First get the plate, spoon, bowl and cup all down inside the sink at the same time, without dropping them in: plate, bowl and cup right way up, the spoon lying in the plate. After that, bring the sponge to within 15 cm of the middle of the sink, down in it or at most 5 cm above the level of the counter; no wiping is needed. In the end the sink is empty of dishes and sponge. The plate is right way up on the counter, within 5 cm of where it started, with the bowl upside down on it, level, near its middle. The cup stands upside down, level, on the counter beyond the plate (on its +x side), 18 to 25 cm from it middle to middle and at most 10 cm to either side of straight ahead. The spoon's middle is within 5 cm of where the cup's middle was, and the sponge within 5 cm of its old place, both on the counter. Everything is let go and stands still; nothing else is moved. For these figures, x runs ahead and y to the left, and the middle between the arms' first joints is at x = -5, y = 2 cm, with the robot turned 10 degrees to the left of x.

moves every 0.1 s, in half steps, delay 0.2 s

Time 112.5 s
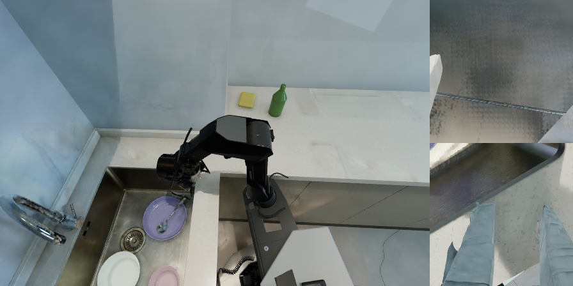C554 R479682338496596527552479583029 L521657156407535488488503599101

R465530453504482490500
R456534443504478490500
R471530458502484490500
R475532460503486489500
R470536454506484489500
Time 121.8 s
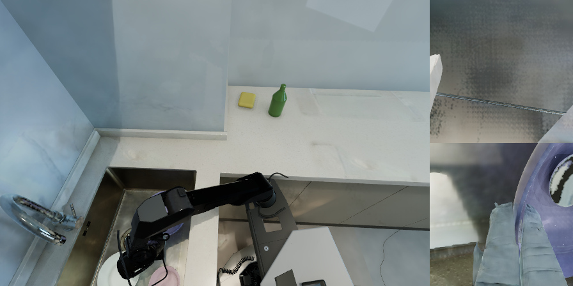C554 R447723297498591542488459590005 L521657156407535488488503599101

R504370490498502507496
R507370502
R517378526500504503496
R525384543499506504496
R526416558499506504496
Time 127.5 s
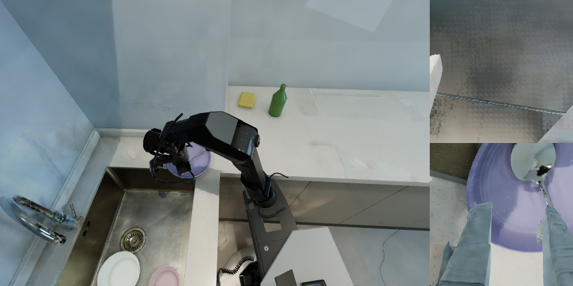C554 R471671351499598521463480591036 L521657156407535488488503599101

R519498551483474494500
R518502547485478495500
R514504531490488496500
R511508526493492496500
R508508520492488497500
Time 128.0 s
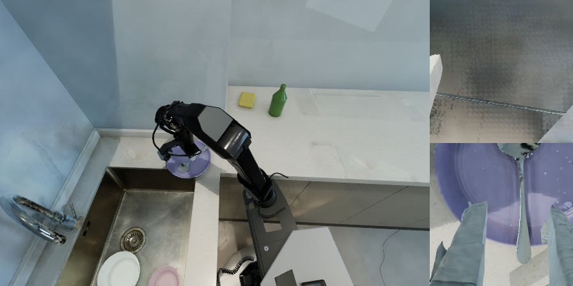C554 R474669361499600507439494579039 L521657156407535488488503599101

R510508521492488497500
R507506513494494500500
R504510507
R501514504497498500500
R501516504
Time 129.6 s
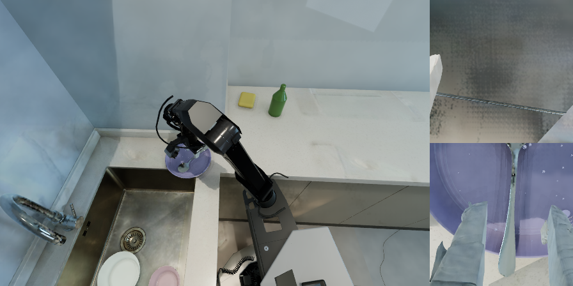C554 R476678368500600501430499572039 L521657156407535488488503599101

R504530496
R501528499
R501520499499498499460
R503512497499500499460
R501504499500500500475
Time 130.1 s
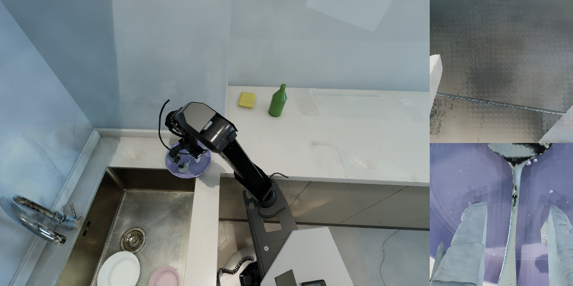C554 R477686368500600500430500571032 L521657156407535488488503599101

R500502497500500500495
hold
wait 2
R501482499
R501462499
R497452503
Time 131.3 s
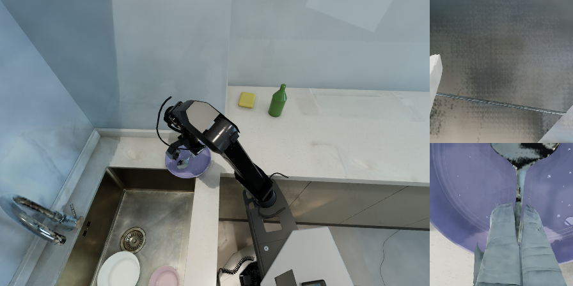C554 R477680367501600500430501571004 L521657156407535488488503599101

R499494501
R499496501
R499496501
R499496501
R499496501
hold
R499496501
R499496501
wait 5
R511482503500504500497
R524466505500508500497
R545466512501518501497
R562474515503526503497
R559482512501524501497
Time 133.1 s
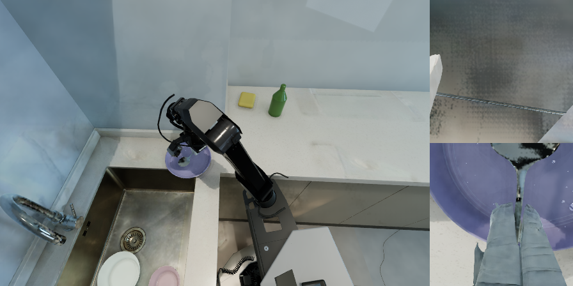C554 R480675368500600500432501574004 L521657156407535488488503599101

R562488510501524501497
R568492512503528503497
R572494514503528503497
R570494515503528503497
R573498518503530503497
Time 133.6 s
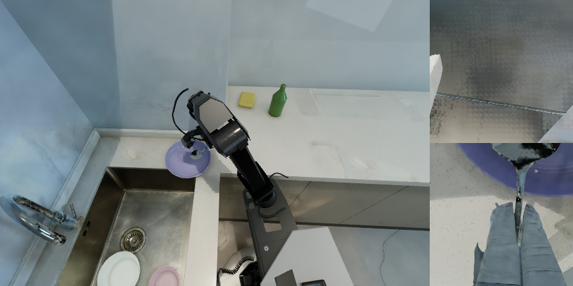C554 R495672371499600500450499586004 L521657156407535488488503599101

R568500515501528501497
R568502518501530501497
R572504520500530503497
R569506520499528501497
R570508521497530503497
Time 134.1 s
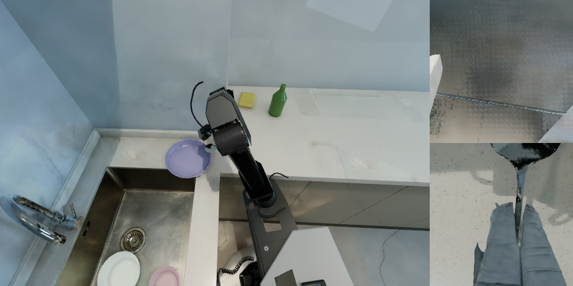C554 R511671375497600504470496595004 L521657156407535488488503599101

R572508522497530503497
R570508521497530503497
R572510522497530503497
R575510525497530503497
R573512527494530503497
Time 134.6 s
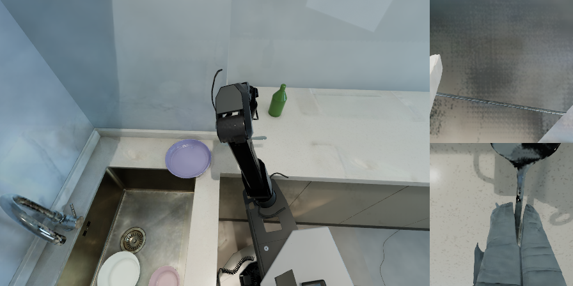C554 R528671380495600504493496600004 L521657156407535488488503599101

R573512527494530503497
R575514525496530504497
R576514524496528504497
R576514524496528504497
R577514525496530504497
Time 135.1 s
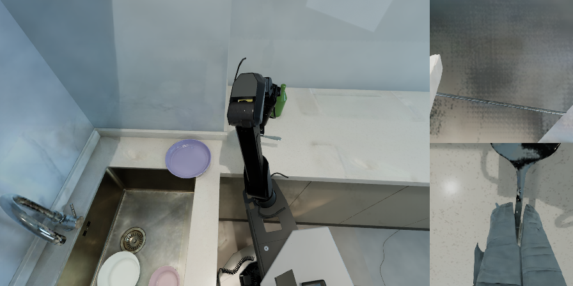C554 R544672387493600505517496599004 L521657156407535488488503599101

R577516523496530504497
R576518521496530504497
R576518521496530504497
R576520521496528504497
R549516511497518503497
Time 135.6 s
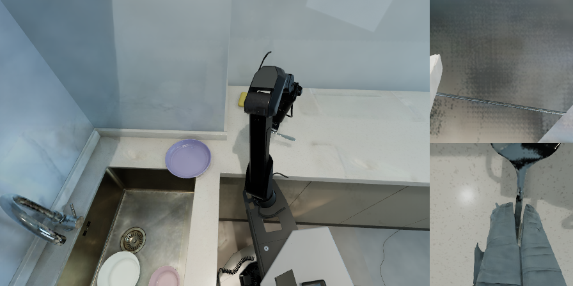C554 R562674393492599507539497592004 L521657156407535488488503599101

R548520509496518504497
R559518515499524504497
R576522521499528504497
R551520509497518503497
R548524509497518503497
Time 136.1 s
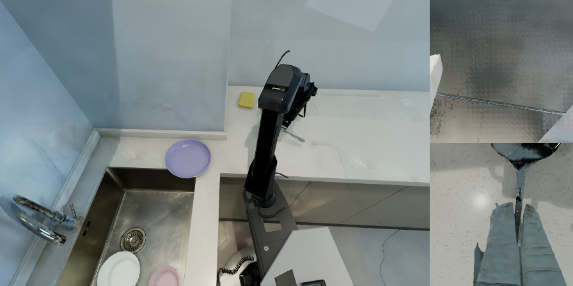C554 R576676398491599508556498583004 L521657156407535488488503599101

R554524512499522504497
R561526517499522504497
R542524506497514503497
R527532505497510503497
R520534503499510501497
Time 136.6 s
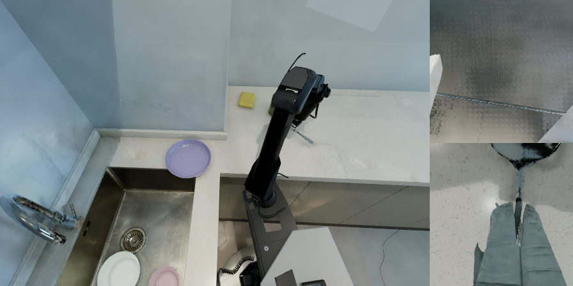C554 R588679402490599511569499573004 L521657156407535488488503599101

R521530505500508500497
R517528500499506501497
R513522499
R507520499
R503520500
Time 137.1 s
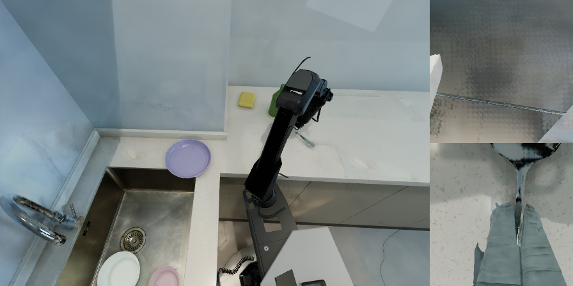C554 R593684403490599511573500568004 L521657156407535488488503599101

R501520499
R500522497
R499520499
R499514499
R499510499
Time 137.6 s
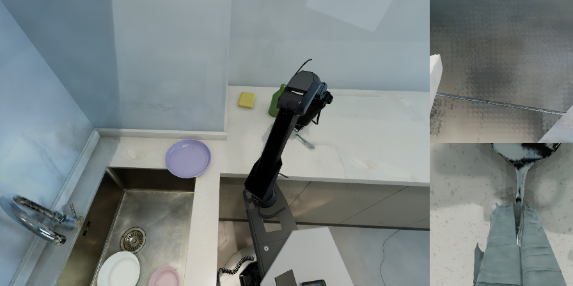C554 R594687403490599511573500568004 L521657156407535488488503599101

R499506499
R499506499
R499506499
R499506499
R499504499
R499504499
R497504500
R499504499
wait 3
R500502500500500500537
R500502500500500500537
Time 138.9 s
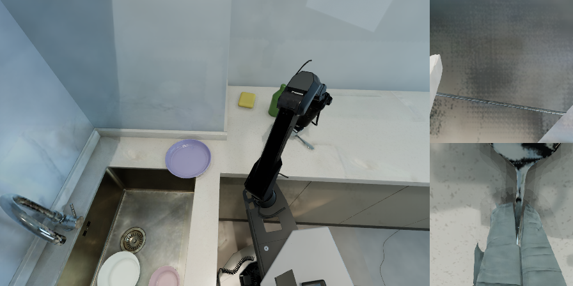C554 R594689402490599511574500568004 L521657156407535488488503599101

R500502500500502500527
R500502500499500501508
hold
hold
hold
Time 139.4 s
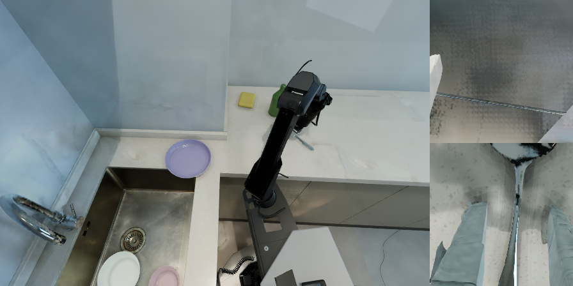C554 R594689402490599511574500567040 L521657156407535488488503599101

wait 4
R501478499
R503458494
R489434486500500497500
R474416475497500497500
R452430471496496496500
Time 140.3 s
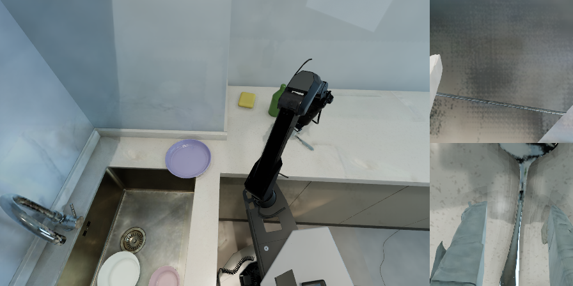C554 R593685401489599509573502568040 L521657156407535488488503599101

R442454472497496494500
R434470466494494494500
R452478479496496496500
R452482479499496496496
R442488472496496496500
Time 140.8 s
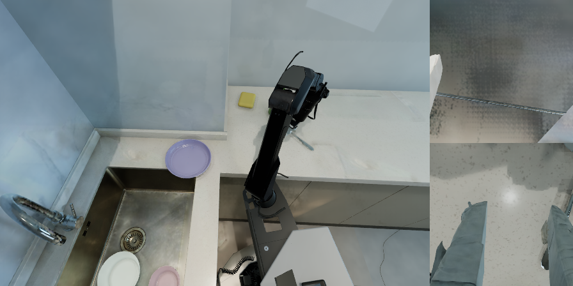C554 R581674394490599503572505569040 L521657156407535488488503599101

R431488463493496496500
R451486478499496496500
R454488478499496496500
R442492472497496494500
R430494465496494496500
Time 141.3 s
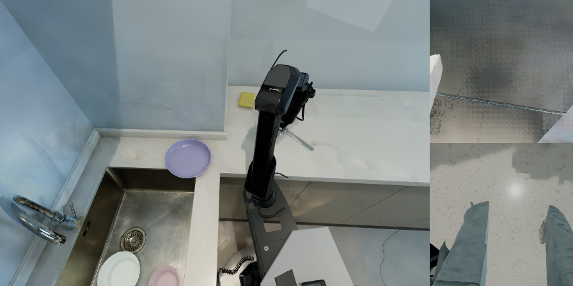C554 R569673388492600499570507571037 L521657156407535488488503599101

R452490477499494496500
R454492478499494496500
R444496471497496494500
R430498462496494496500
R451494475500494497500
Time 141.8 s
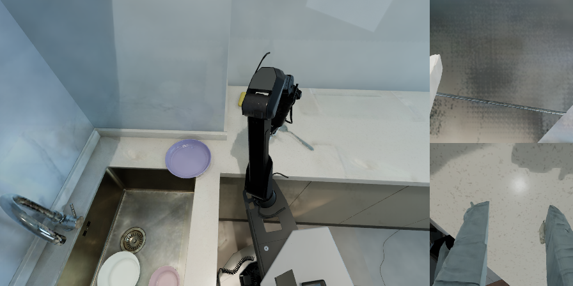C554 R557672381494600495568508573037 L521657156407535488488503599101

R454496478501494496500
R444500471499496496500
R430500462497492497500
R451498475500492497500
R454498475500492497500
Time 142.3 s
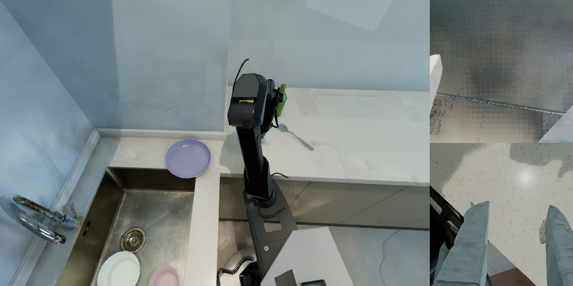C554 R543673374497599490566509574037 L521657156407535488488503599101

R444502468499494499500
R433504459499492499500
R454500472499494499500
R454500472499492499500
R445504464499494499500
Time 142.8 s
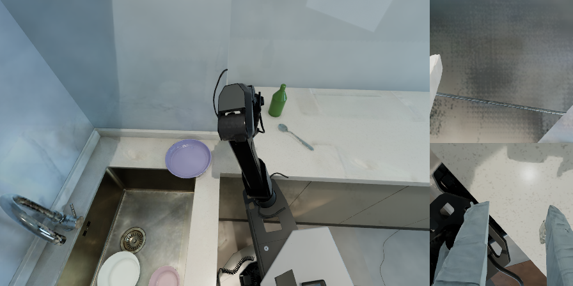C554 R530673367499599488563510577037 L521657156407535488488503599101

R434506455499490499500
R455502471500490500500
R457502470500490500500
R447504462499494499500
R436504454497488500500
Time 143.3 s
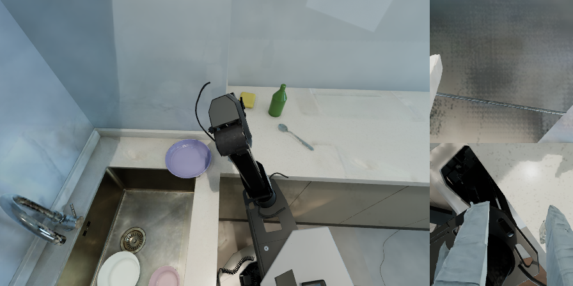C554 R519674359501599486560511579037 L521657156407535488488503599101

R457502470500488503500
R458502468500490503500
R448504461499494501500
R439506451497488503500
R458502468500488503500
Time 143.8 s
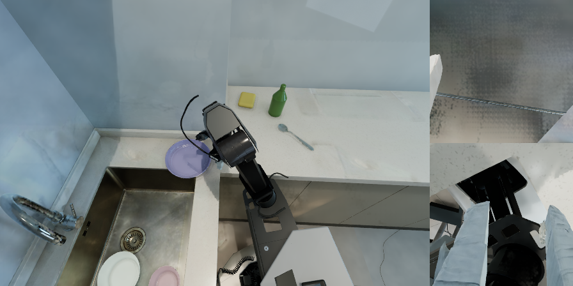C554 R507676350502599483558512580037 L521657156407535488488503599101

R458502465499488504500
R450504457497494503500
R441504448496488504500
R461502465497490503500
R461504465499490504500
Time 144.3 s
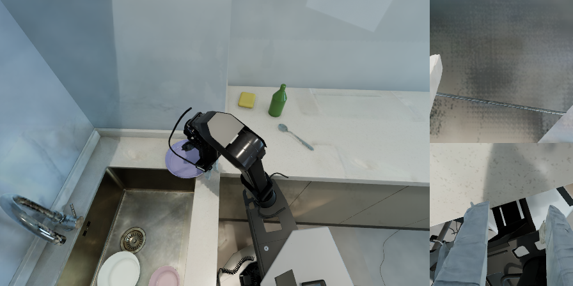C554 R495677340503598481554515583037 L521657156407535488488503599101

R453508457497494503500
R444508445497488503500
R462506464497490503500
R465510461497492503500
R457514453497496503500
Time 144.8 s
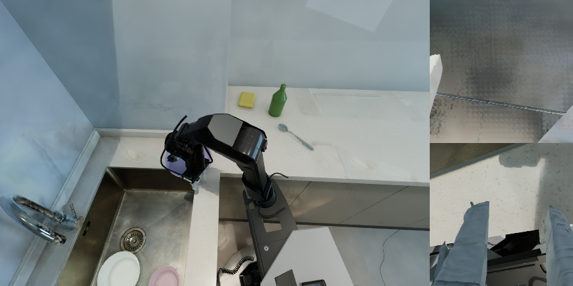C554 R484678330502598478549518586037 L521657156407535488488503599101

R447516443497490506500
R465512461499492501500
R470516460499494501500
R463522453497496503500
R457526441496494504500
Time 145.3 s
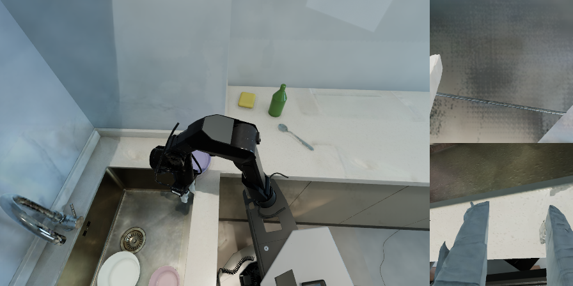C554 R476681321500597477544521587037 L521657156407535488488503599101

R472520460
R477524459499494501500
R471532450
R466538439497494503500
R480528459
